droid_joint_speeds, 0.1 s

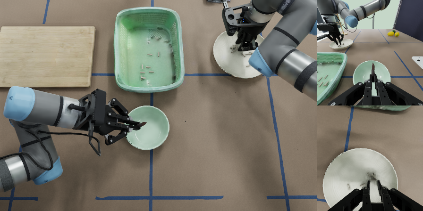R joints 53 -45 52 -64 122 -52, 702 -318 23, 4 0 -100, 99 17 4, 26. L joints -30 -123 -68 -181 -118 -5, 393 39 79, -2 -82 -58, -100 2 0, 11. Camera 189 -18 796, 35 -1 -94, -1 -100 1

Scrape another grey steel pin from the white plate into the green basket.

[0.00, 0.00, 0.00, 0.00, -0.01, -0.01, 0.73, 0.00, 0.00, 0.00, 0.00, 0.00, 0.00, 1.00]
